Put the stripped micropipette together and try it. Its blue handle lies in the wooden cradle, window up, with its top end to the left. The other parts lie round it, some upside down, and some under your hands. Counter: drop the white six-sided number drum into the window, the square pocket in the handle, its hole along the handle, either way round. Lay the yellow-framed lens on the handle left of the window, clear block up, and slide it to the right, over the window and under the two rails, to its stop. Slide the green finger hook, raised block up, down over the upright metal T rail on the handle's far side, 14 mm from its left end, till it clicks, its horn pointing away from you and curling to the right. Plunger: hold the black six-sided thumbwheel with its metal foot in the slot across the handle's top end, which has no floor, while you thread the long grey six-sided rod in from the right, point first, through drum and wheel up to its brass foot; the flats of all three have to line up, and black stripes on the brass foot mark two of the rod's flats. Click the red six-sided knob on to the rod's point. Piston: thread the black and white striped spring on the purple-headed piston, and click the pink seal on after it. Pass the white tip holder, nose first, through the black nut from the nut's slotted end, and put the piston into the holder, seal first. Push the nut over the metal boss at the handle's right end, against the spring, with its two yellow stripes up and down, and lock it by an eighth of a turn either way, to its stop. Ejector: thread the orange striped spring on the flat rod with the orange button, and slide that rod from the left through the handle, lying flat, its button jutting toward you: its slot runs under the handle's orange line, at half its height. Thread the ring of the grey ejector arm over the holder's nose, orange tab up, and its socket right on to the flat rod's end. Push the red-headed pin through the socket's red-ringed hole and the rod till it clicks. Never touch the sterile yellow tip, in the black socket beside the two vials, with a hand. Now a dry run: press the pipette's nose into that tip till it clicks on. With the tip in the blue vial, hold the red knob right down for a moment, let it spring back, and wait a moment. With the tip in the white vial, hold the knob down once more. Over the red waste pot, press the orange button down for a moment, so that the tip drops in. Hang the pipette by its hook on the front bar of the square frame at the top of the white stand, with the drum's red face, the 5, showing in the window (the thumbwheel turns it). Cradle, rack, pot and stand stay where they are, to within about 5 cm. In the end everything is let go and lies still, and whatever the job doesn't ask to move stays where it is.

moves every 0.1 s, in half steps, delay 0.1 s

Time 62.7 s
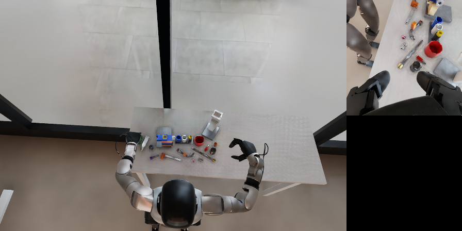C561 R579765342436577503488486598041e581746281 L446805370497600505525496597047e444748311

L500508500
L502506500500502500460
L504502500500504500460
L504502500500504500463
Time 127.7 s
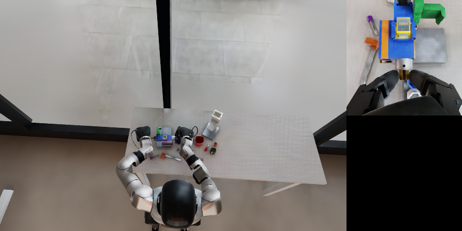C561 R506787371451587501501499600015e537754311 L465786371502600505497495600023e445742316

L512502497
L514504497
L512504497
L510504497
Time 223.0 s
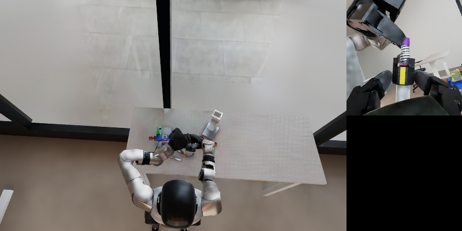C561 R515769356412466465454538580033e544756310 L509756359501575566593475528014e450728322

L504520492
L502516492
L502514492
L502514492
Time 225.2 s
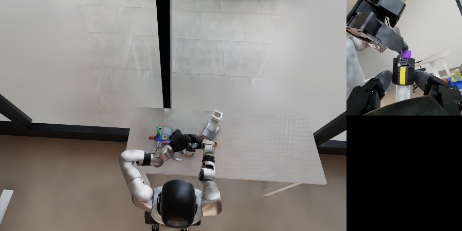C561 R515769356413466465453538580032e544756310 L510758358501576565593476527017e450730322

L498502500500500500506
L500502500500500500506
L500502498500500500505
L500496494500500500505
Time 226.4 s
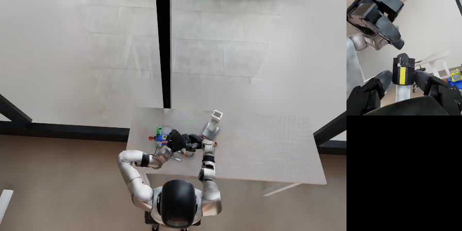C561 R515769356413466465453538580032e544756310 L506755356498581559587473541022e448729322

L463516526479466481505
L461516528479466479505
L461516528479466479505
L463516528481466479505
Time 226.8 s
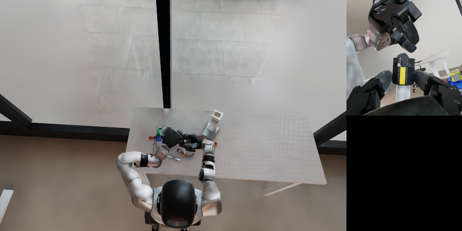C561 R515769356413466465453538580032e544756310 L500758360497589546574471561023e447732320

L464516530481466481505
L464516530481466481505
L465518528481468481505
L465520528481468479505
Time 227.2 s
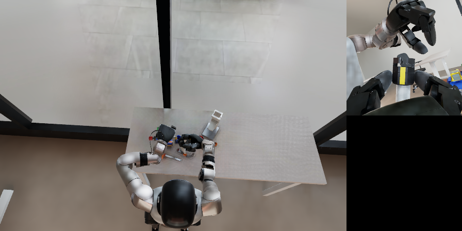C561 R515769356413466465453538580032e544756310 L493761365498594535556472578023e447735319

L465518528481468479505
L465518528481466479505
L467520528479466479500
L465522526479466481500
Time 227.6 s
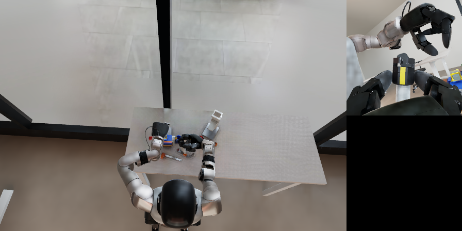C561 R515769356413466465453538580032e544756310 L488765369503597523536477590023e447738319

L465524526479466481500
L479516515487478487500
L481516513487482489500
L483516513489482489500
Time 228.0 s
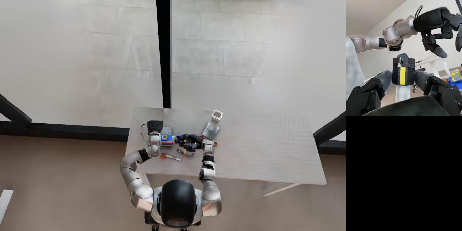C561 R515769356413466465453538580032e544756310 L482769373510599513517485598024e449740319

L483518515487482489500
L490512509491488490500
L494510506494490492500
L498512504494490492500
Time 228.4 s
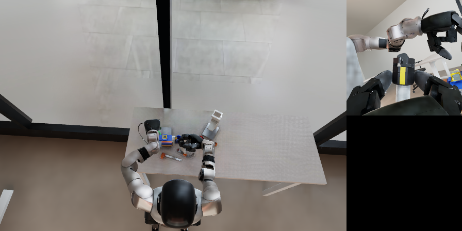C561 R515769356413466465453538580032e544756310 L480772375514599508506491599024e451741319

L496514506494490492500
L494514506494488494500
L496514504494488494500
L498512504494492494500
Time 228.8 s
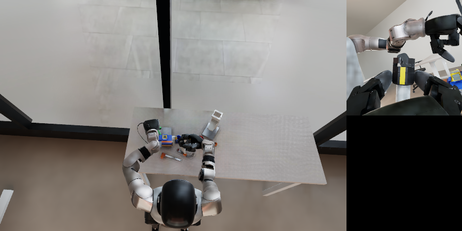C561 R515769356413466465453538580032e544756310 L479775376517598505499495600024e452742320

L498504502498496496500
hold
L504500500
L504498500
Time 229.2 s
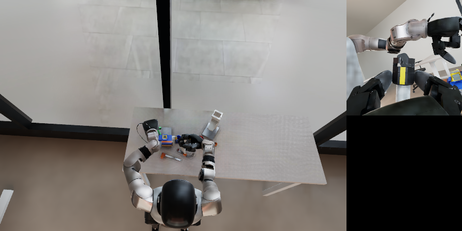C561 R515769356413466465453538580032e544756310 L479775376519598504496496600024e453743320

L504498500
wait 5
R502506506507500486490
R507512512514502471490
R509518518520502461490
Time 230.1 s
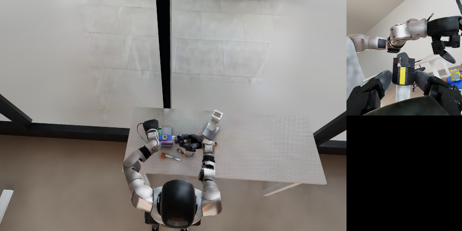C561 R515769356412470465455538580032e544756310 L479775376519598504497496600024e453743320

R509520520522502459490
R511522519522504459490
R511520517522504457490
R511518519522504457490
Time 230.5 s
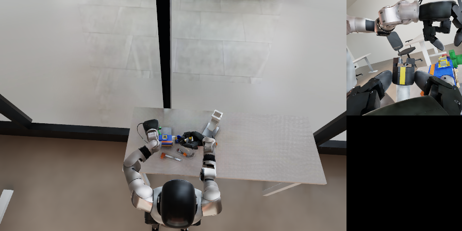C561 R516772360407499464466537586032e545755310 L479775376519598504497496600024e453743320

R513522517520504457490
R515524517520504457490
R515522519522504457490
R515524519522504457490
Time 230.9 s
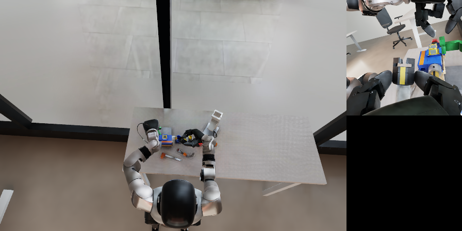C561 R518775362409525466476534591032e545755310 L479775376519598504497496600024e453743320

R515524517520504457490
R515524517520504457490
R515522519522504457490
R515522519522504457490
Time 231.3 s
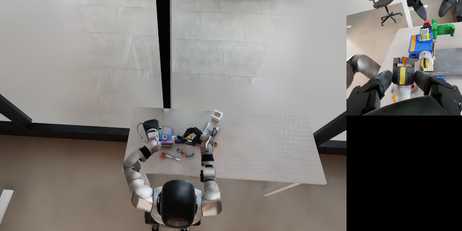C561 R519778365417547471483528594032e545756310 L479775376519598504497496600024e453743320

R513522519522504457490
R511522519520504457490
R511524519520504459490
R509516514514504471490
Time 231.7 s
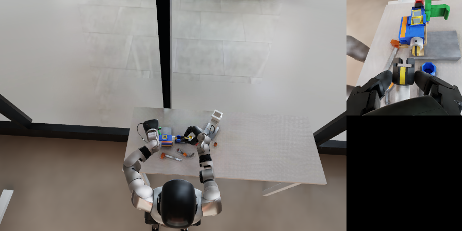C561 R520782367431569479490520597032e544756310 L479775376519598504497496600024e453743320

R505514514515504473490
R503514512513504473490
R503514514514504471490
R499512510514504471490
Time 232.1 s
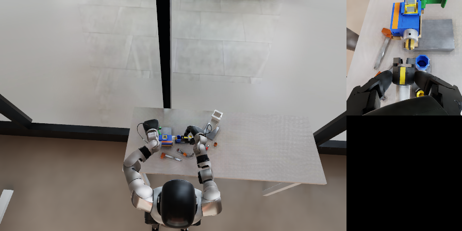C561 R520786369444581486494513599032e542756310 L479775376519598504497496600024e453743320

R492506508514504471490
R492504508514504471490
R496502506511502479490
R502500506509502487490
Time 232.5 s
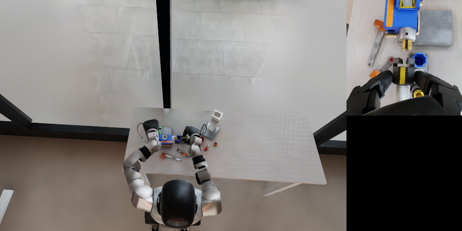C561 R518787370454588491496508600032e540757309 L479775376519598504497496600024e453743320

R504498506506502494490
R502498504504502496490
hold
R502498504
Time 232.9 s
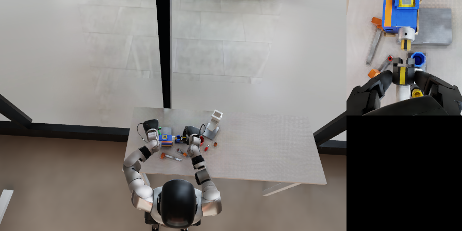C561 R518787370456590493496506600032e539757309 L479775376519598504497496600024e453743320

R502498504
hold
hold
hold
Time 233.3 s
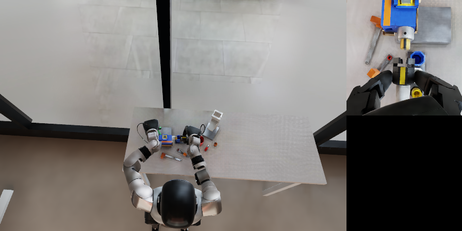C561 R518787371457590494497506600032e539757309 L479775376519598504497496600024e453743320

R492498500502498498490 L502512500
R486498501502496498490 L504520500
R486498501 L502522500
R486498501 L502522500
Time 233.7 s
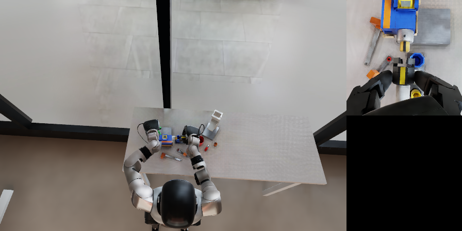C561 R517787371458590494496505600032e538756309 L480777376519598505497496600024e454744320

R484500501 L502520500
R486500501 L502518500
R488502499 L500514498
R486500499 L500512498
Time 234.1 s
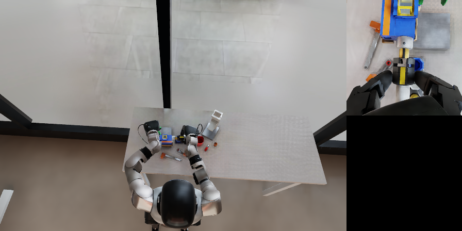C561 R514786371458590494496505600032e537756310 L480779377519598505497496600024e454745319

R486500501 L502510498
R492500500 L502508498498500500474
L502506498498500500474
L502504498498500500485
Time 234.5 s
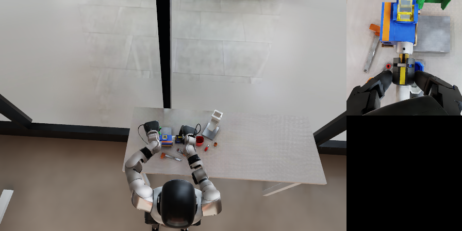C561 R512786371458590494496505600032e535755310 L480780377518598505497496600012e454745319

L502504498498500500492
L502504498498500500492
L502504498498500500492
L502504498
L502504498
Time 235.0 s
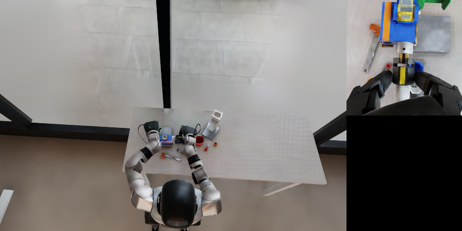C561 R512787371458591494496505600032e535755310 L480780377518598505497496600012e455745319

L502504498
hold
L502504498
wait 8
R498500500
R494500498500498502490
R492500498
R490500501
R490500501
R490502499
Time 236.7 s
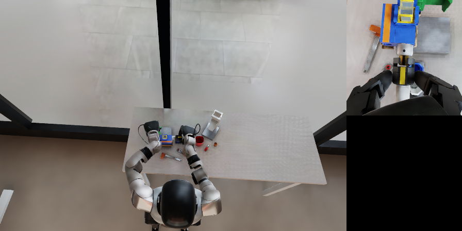C561 R511786371458591494495504600032e535755310 L480780377518598505497496600012e455745319

R488500499
R488500501
R486500501
R486500501
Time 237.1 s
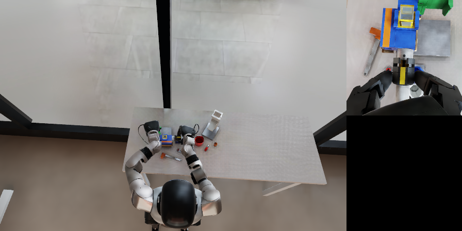C561 R510786371458590494495505600032e534755310 L480780377518598505497496600012e455745319

R490500501
R496500500
hold
hold
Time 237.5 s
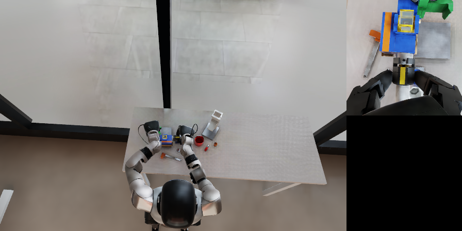C561 R508787371458590494495505600032e533754311 L480780377518598505497496600012e455745319

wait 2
R494500500
R490498501 L500504500500504498492
R490498501 L502504500
R490498501 L504504500
R490498501 L504504500
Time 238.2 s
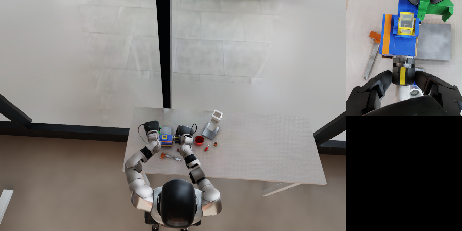C561 R507786371458590493495505600032e532754311 L480780377518598505498496600012e455745319

R490496501 L506504498
R490498501 L506504498
R490498499 L506504498
R490498499 L506504498
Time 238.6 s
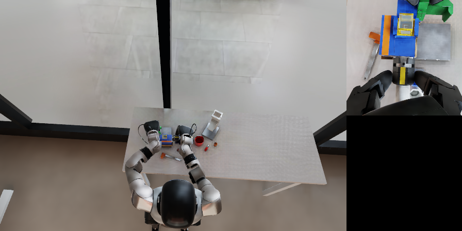C561 R507787371458591494496505600032e532754311 L480780377518598505498495600012e455745319

R492498498 L506504498
R492498498 L506504498
R492498498 L506504498
R492498498 L506504498
R494498500 L506504498
R494498500 L506504498
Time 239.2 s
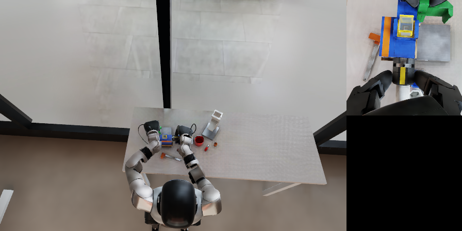C561 R506786371458591494496505600032e531754310 L480780377518598505497495600012e455745319

R494498500 L506504498
R496498500 L506504498
R496498500 L506504498
R496498500 L506504498
L506504498
L506504498
L506504498
L506504498
R496500500516500501490 L506504500
R496500500530502500490 L506504500
R496498500542500500490 L506504500
R498498500528500498490e507524476 L508504498e504500500
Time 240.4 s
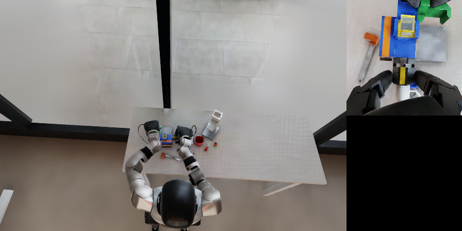C561 R506787371457590504497494600032e532756308 L480780377518598505497495600012e455745320

R498498498514498499490e508510492 L508504498e502500500
R498500498518500499490 L508504498
R498500498516500499490e509512487 L508504498e502502500
R500500498526500499490 L506504498
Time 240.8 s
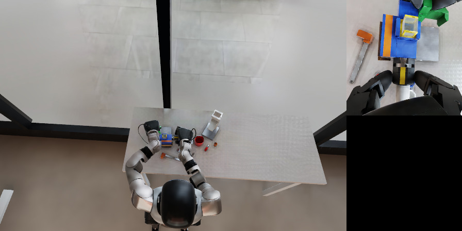C561 R506787371458590515497481598032e533759305 L479780378518598505497495600012e455745320

R500500496518500499490e509512487 L506504498e502502500
R500500496526500501490 L506504498
R500502496518500501490e509510487 L506504496e500502500
R502502498526500501490 L506504496
